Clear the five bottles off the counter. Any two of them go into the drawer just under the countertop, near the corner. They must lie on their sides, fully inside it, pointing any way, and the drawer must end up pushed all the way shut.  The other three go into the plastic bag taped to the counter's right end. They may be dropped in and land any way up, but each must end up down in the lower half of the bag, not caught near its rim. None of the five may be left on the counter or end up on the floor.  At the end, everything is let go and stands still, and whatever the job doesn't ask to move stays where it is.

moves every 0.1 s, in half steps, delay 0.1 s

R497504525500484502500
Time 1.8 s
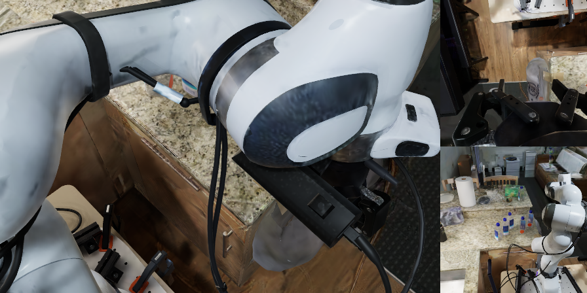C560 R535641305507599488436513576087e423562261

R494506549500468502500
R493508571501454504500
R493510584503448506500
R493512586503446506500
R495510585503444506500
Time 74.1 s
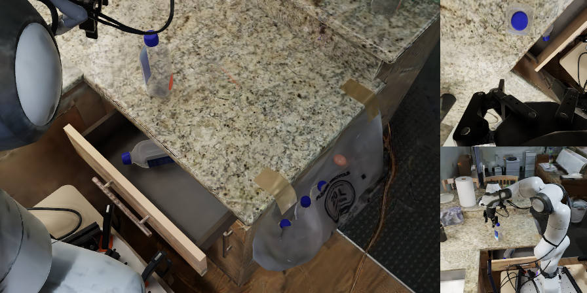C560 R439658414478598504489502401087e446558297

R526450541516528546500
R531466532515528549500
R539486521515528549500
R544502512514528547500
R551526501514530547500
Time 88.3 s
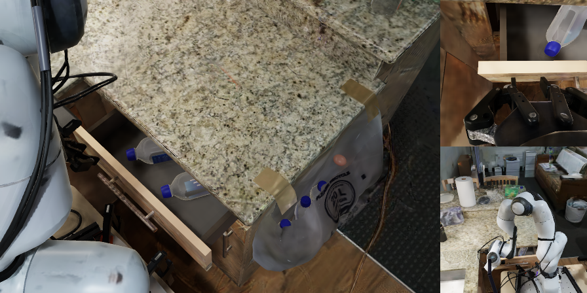C560 R421736381540585534570495429049e439576333

R556516573523502479500
R561516577525502476500
R563516578525500476500
R551516566522500481500
R549518562518502483500
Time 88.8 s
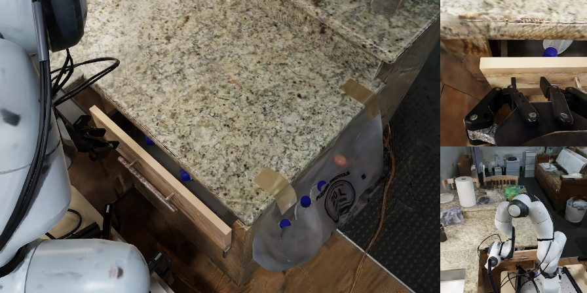C560 R432736393552571547570496428049e437581337

R548518560516502484500
R544518555512502486500
R539520549509500491500
R534520542505500495500
R529520536
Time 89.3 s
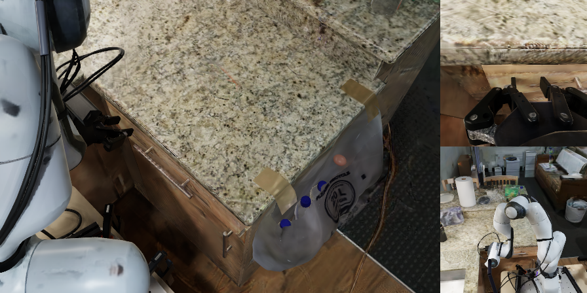C560 R439735402558562553569497428049e437584341

R526520531
R526522529
R526522529
R528524529
R523526521
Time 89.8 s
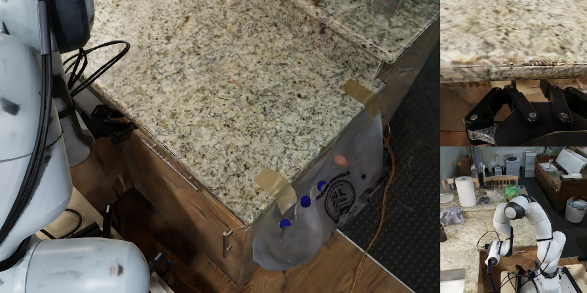C560 R443735407559560554569498428049e437585342

R523524521
R523524521
R523524519
R506516497493502505500
R487506476489502508500
R472500459485502510500
R455478431478502517500
R443458407472500520500
R454424399467500523500
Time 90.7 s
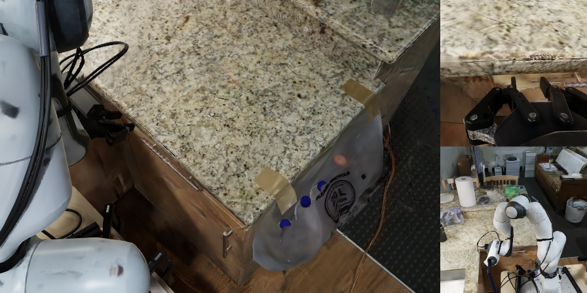C560 R439734404556564552569498427049e438582339

R471398403465500525500
R490378413463502525500
R502366421463500527500
R506400441474498520500
R505438459485496512500
